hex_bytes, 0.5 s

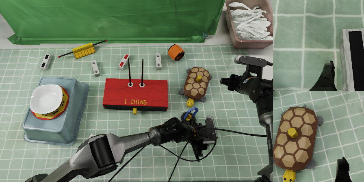R 350 645 358, 12 82 56, 98 0 -21, 38. L 261 824 195, 64 77 4, 5 1 -100, 50. Camera 848, -1 89 45, 100 2 0

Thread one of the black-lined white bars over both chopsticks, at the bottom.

8008008008008008009CF8097F383081080E81C7DB
